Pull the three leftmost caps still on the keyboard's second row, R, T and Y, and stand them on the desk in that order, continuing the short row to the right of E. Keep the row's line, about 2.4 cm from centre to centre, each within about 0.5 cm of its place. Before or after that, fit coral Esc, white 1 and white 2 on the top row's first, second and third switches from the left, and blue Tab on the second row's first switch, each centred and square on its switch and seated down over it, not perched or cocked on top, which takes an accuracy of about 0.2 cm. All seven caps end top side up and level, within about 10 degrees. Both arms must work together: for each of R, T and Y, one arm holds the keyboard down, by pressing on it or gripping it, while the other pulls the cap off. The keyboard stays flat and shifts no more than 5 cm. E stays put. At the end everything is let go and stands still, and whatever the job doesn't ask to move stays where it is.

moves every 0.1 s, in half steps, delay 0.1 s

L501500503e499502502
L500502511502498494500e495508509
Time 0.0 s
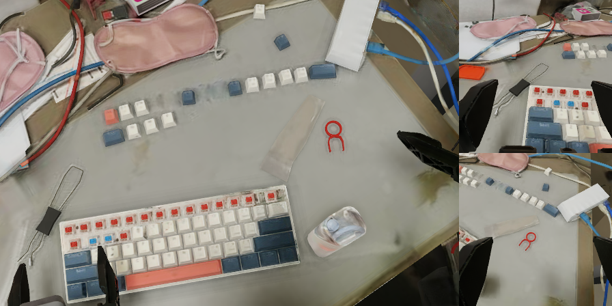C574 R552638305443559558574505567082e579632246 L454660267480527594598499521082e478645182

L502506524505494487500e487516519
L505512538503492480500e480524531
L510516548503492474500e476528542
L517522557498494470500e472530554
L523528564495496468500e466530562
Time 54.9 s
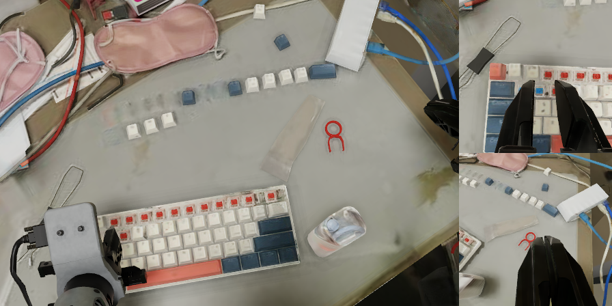C574 R552638305444559558574505567000e580631245 L467668277495576564598492517016e452649214

L545526504479502488500e500496534
L524518498484502492500e491492518
L513510499491502495500
L509502499
L506500500
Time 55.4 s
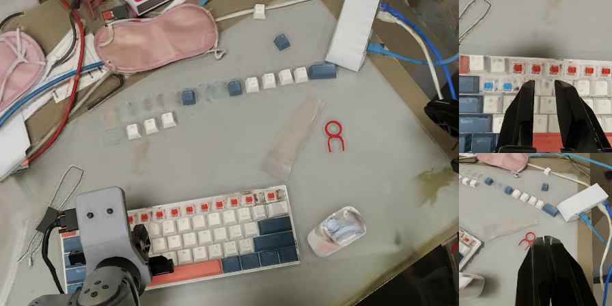C574 R552638305444559558574505567000e580631245 L471671277498582558598490517016e453649218

L504498501
L504498501
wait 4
Re500500500
R495502502e499500502
R492504505503498499500e497502503
R484506509e496504505
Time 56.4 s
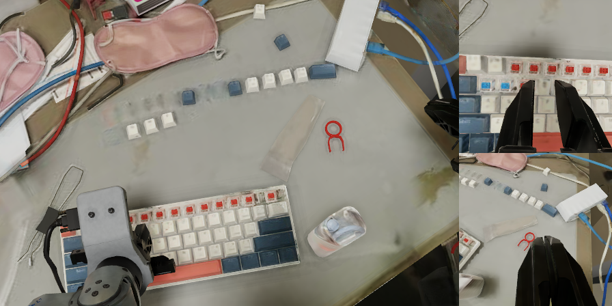C574 R552638305444559559574504567000e580631245 L472671277499582558598489517016e453649219

R476508513505494498500e495504507
R469510514505494498500e493506508
R462510516507492498500e493506508
R456510516508492501500e490508511
R450510516510492502500e490510511
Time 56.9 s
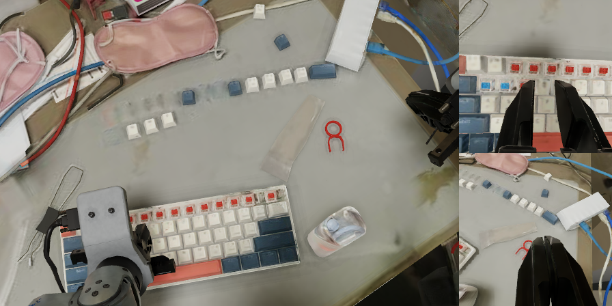C574 R545640309443557560572499569000e579632247 L472671277499582558598489517016e453649219

R444508518512492502500e487510512
R436506517512492502500e486508514
R431504515513492505500e486510516
R426502511512492507500e486510516
R421500507514492509500e484510515
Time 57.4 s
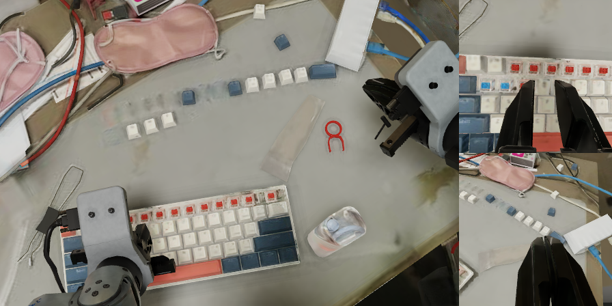C574 R534641313441551562570494571000e576634250 L472671277499582558598489517016e453649219

R419496506513494511500e483508517
R416494501512494513500e482510519
R414492496510496514500e480508520
R417490493507498515500e480508520
R419490487505500517500e480508520
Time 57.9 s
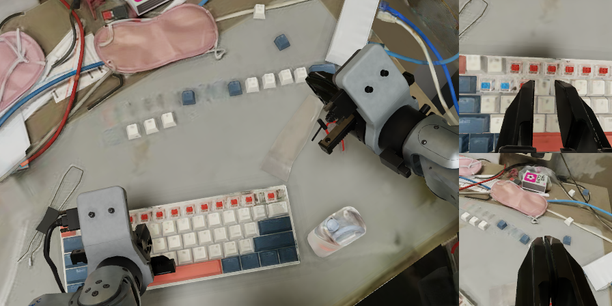C574 R517640314437540566570494571000e573635254 L472671277499582558598489517016e453649219

R421492482502500518500e479508518
R425492477500502517500e479508518
R431494474496502516500e478506520
R436498472493504514500e478506520
R442502468491506514500e479504518
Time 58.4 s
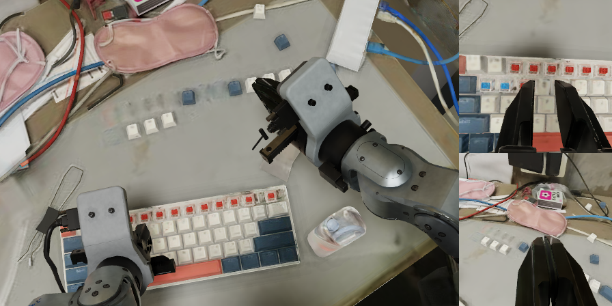C574 R505640312436535568573501568000e569636257 L472671277499582558598489517016e453649219

R447506465488506510500e479504518
R452510461486506508500e477504517
R459512461483508505500e477504517
R466516460482508502500e477502515
R473520458481508499500e479502516
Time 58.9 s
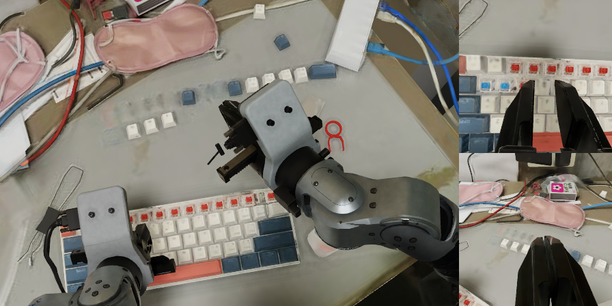C574 R497643306441540570579510560000e565637261 L472671277499582558598489517016e453649219

R477522458482506496500e481502512
R481522459483506494500e481502512
R485522458484506492500e481500512
R491522460484506490500e483500511
R493520461487504489500e484500509
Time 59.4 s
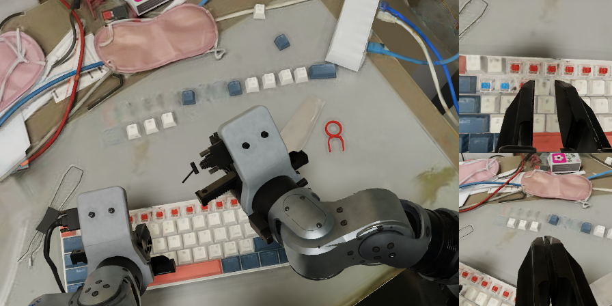C574 R496650299451553569585512552000e562637263 L472671277499582558598489517016e453649219

R496518464489502490500e484500509
R497514467489500490500e486500508
R496512471490500492500e486500508
R494506475494500493500e489500507
R494504481495498496500e490500505
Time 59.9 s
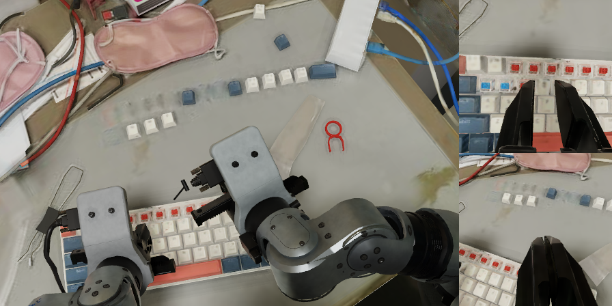C574 R498655293460563566588507547000e560637265 L472671277499582558598489517016e453649219

R493498485e492500504
R491496490e493502502
R490494492
R490494492
R490494492
R489492494
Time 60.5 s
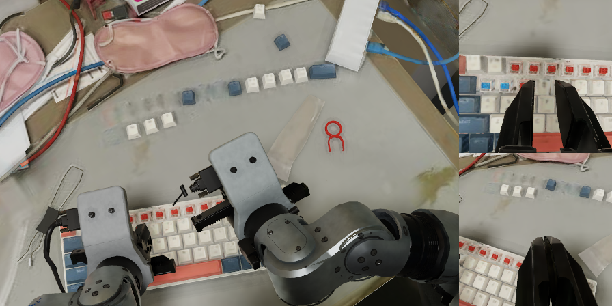C574 R498655292460565565588507547000e559637265 L472671277499582558598489517016e453649219

R493494495
R494496498
R496498499
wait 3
R502508488498502499500
R507516475495502496500
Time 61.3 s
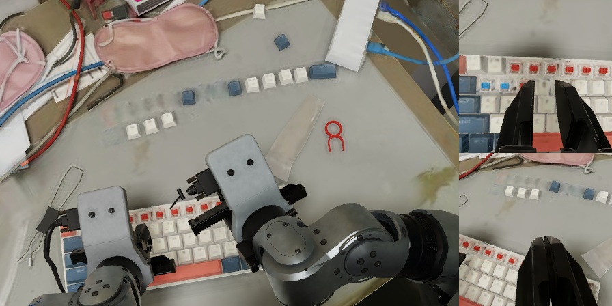C574 R497655291458565564587508549000e559638264 L472671277499582558598489517016e453649218

R515530459492502497500 L501506498
R519540449491502497500 L502512494
R522554446491502497500 L502516494
R521560448492502497500 L499512497e493496491
R516560461492502497500 L498512499e491496495
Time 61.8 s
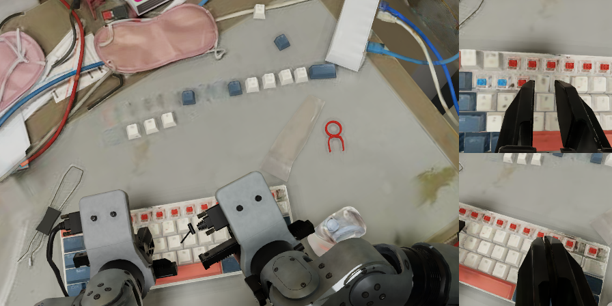C574 R501665280462571559588508546000e562641257 L472673276500582557598489517016e453650217

R509552476494502498500 L498514499
R503540491495502496500 L500512500
R504532495495502496500 L498514499
R502524494 L499510497
R504522495 L499510497
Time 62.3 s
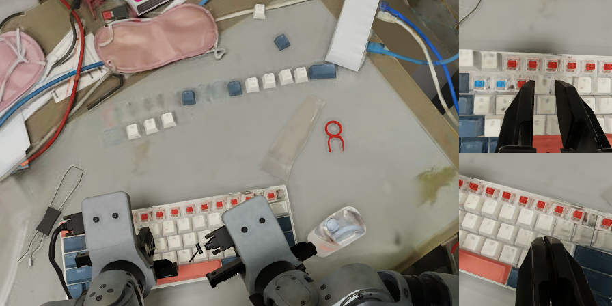C574 R502673278464573558589508545000e564643251 L472674277499581558598489517016e452649216

R502520494 L501506496
R501520496 L501506496
R503516497 L501506496
R504512495 L501506496
R505510493 L501506496
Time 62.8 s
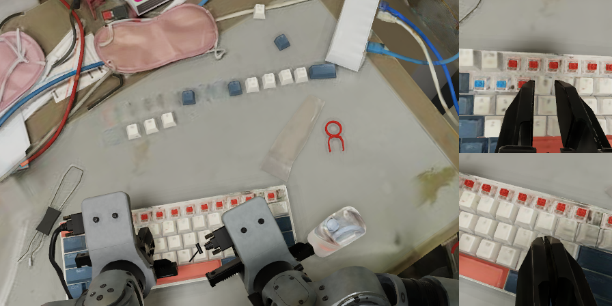C574 R502675278463573558589509545000e564643250 L472674277499581558598489517016e452649216

R505512491 L501506498
R507512492 L499504497
R505510491 L499504497
R505510491
R507510494 L499504497
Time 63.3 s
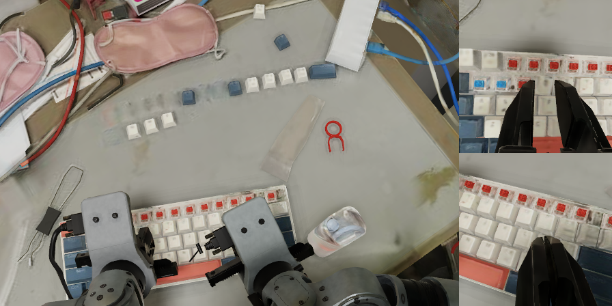C574 R502675278463572559589509544000e564643250 L472675277499581558598489517016e452649216

R505510493 L501504498
R506508496 L501504498
R506508496 L499504497
R506508496
R506508496
R506506496 L501504498
R506506496 L501504498
R506508496 L499504497
R506508496 L499502497
R506508496 L497500497
R506508496 L497496497
R506508496 L495500496
R506508496 L497504497
R505508493 L496504499
R505508493 L494504498
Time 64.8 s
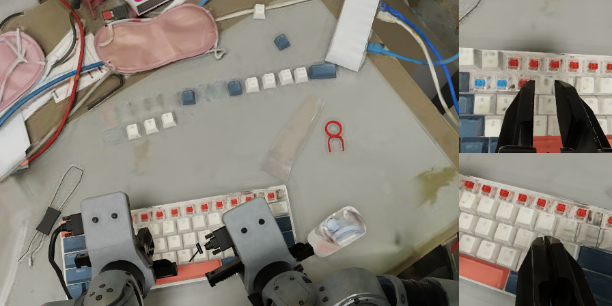C574 R502675278463572559589509544000e564643250 L472675276499581558598489517016e452649216

R506508496 L497504497
R506508496 L497502497
R506508496 L497502497
R506508496 L497502497
R506508496 L497502497
R506508496 L497502497
R506508496 L497502497
R506508496 L497502497
R504508495 L497504497
R504506495 L496502499
R506506496
R504506495
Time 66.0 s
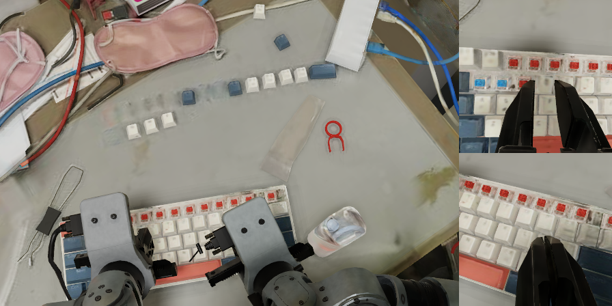C574 R502675278463572559589509544000e564643250 L472675276500581558598488517016e452649216

R504508495 L498498499
R506508496 L498492499
R504508495 L498492499
R504508495 L500490504
R506508496 L500492506
R506506496 L500496506
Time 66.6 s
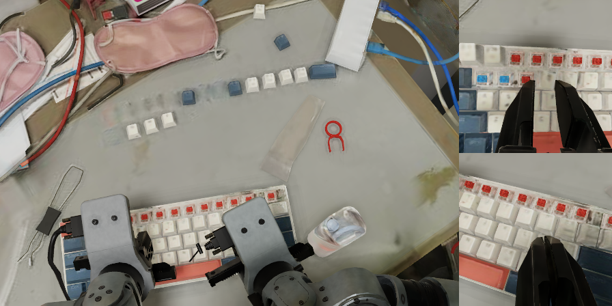C574 R502675278463572559589509544000e564643250 L472675275499583556598490517016e452649216

R504506495 L500498506
R506508496 L500500506
R506508496 L500500504
R506508496
R506508496
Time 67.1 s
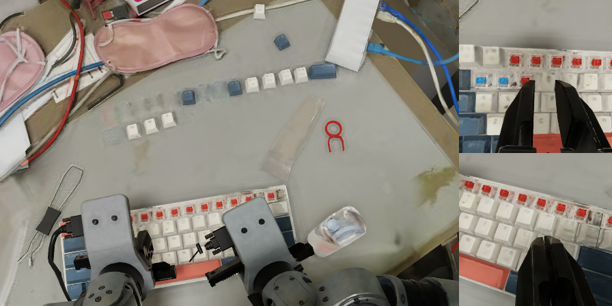C574 R502675278463572559589509544000e564643250 L472675276499582557598489516016e452649215

R506508496
R506508496
R505508493
R504508495
R506508496
R506506496
R504506495
R506508496
R506508496
R506508496
R506508496 L502498501502500501490
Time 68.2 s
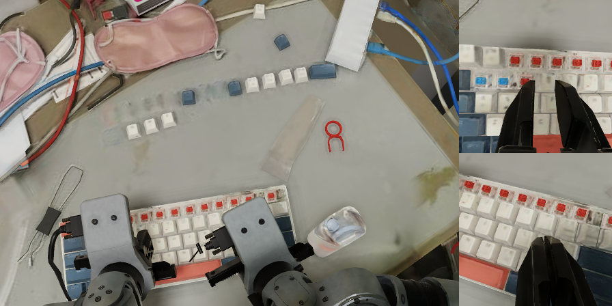C574 R502675278463572559589509544000e564643250 L472675276499582557598489517016e452649215

R506508496 L502498501502500501490
R506508496 L500498500502500501492
R504508495 L499498502500500500492
R504508495 L500498500500500500492
R506506496
R506506496
R504506495 L499494502
R506508496 L499490502
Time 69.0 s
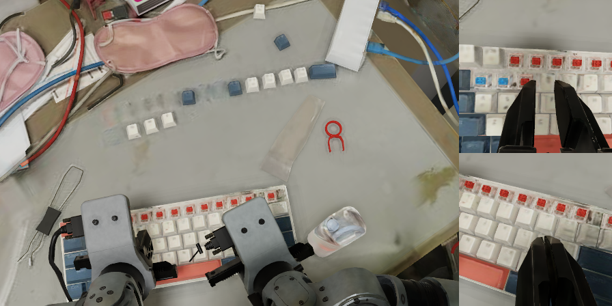C574 R502675278463572559589509544000e564643250 L472675276499582558598490517015e452649216

R506508496 L499482502
R504508495 L499476502
R506508496 L499466504510500502490
R506508496 L500460504516498502490
R504508495 L503460514515496501490
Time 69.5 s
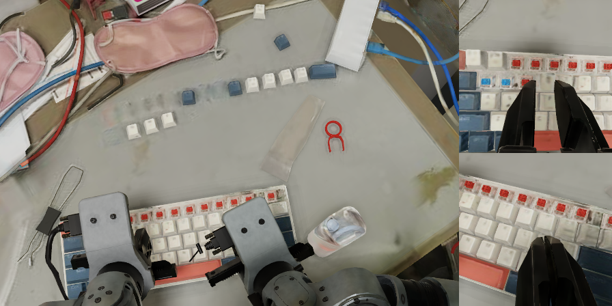C574 R502675278463572559589509544000e564643250 L472671276498580560598490516015e452648218

R505508493 L504462523506494500490
R504508495 L514466543501494498490e491484560
R506506496 L523476553495494496490e495478573
R506506496 L528488563493494495490
R506506496 L530498569493492495490
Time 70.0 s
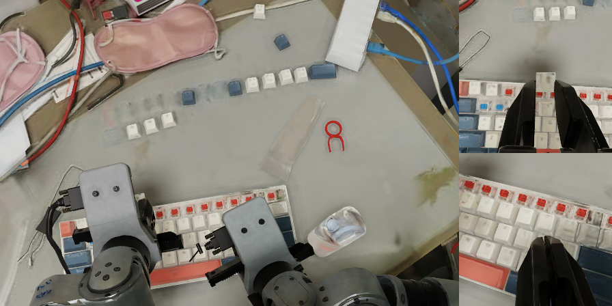C574 R502675278463572559589509544000e564643250 L475663286495577563597490520015e452646228

R506508496 L524502562494494498490
R506508496 L519508564496492500490
R506508496 L519512571496492500490
R506508496 L516512566496492500490
R506508496 L515520563497492501490
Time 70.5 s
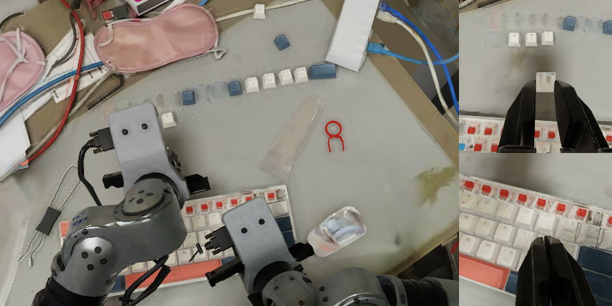C574 R502675278463572559589509544000e564643250 L481664301494580559596490524015e458642241

R506508496 L516524561498492499490
R506508496 L517522559500494500490
R504508495 L506514541
R504508495 L503514531499494502490
R504508495 L507514528
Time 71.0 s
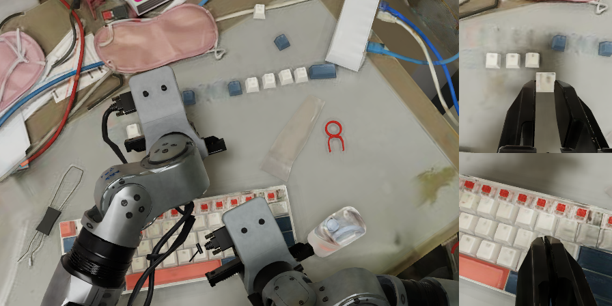C574 R502675278463572559589509544000e564643250 L483670310491582557595490528015e464638248

R506506496 L509512529
R506506496 L506510525
R504506495 L504504523504498501490
R506508496 L503498516
R506508496 L503498514503498499490
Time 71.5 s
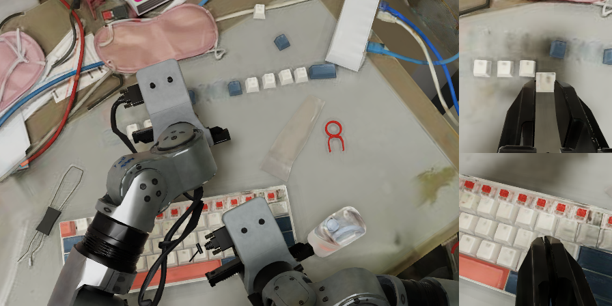C574 R502675278463572559589509544000e564643250 L484674313490582556595491531014e467636250

R504508495 L505500515
R506508496 L505502517502498501490
R506508496 L503500516
R504506495 L501496513
R504508495 L502492511
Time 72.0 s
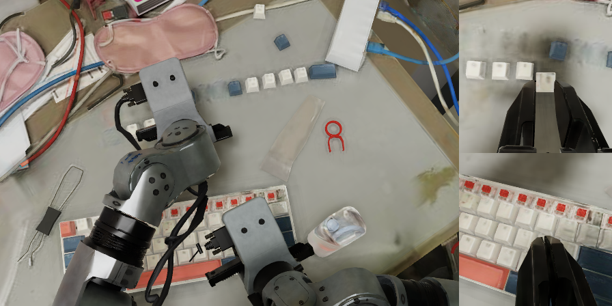C574 R502675278463572559589509544000e564643250 L485677315489583555594491532014e468635251

R506508496 L505488510
R504508495 L505486510
R506506496 L503486510
R506506496 L503486510
R506506496 L504490508
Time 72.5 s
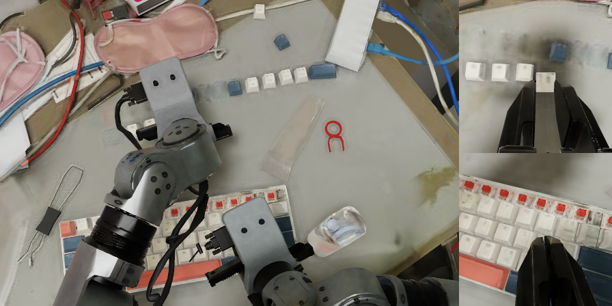C574 R502675278463572559589509544000e564643250 L485676315489583555594491532014e468635251

R506508496 L502492505
R506508496 L501496503
R506508496
R506508496
R506508496
R506508496
R506508496 L500510506
R505508493 L501522513
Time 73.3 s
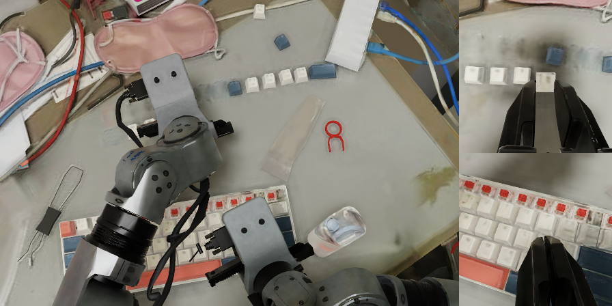C574 R502675278463572559589509544000e564643250 L485675316490582557595490531014e469635252

R505508493 L498526510
R506508496 L496526505499500502490
R506508496 L497520501
R506508496 L498518499
R506508496 L499514497
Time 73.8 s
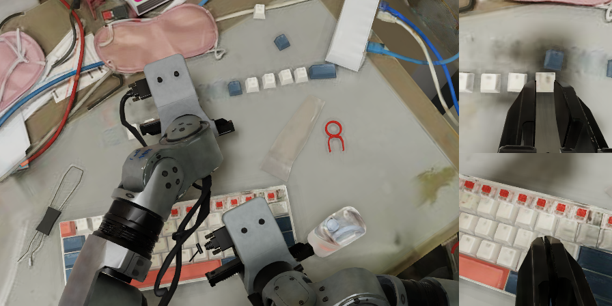C574 R502675278463572559589509544000e564643250 L485679318490581557595490531014e470634253

R506506496 L499514497
R506506496 L500512496
R506508496 L500510496
R506508496 L501506498498500499514
R506508496 L501506498498500499509
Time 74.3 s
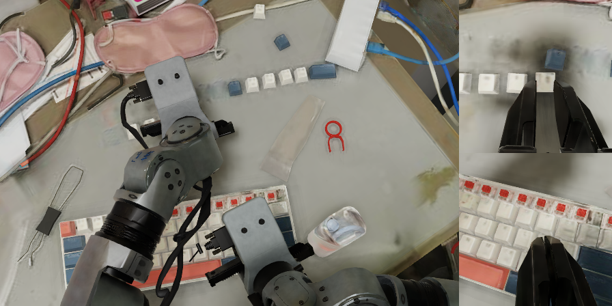C574 R502675278463572559589509544000e564643250 L485681318490581557595490531019e471634253

R506508496 L501504498498500499506
R506508496 L503500499
R506508496 L503494499
R506508496 L503490499
R506508496 L504484500
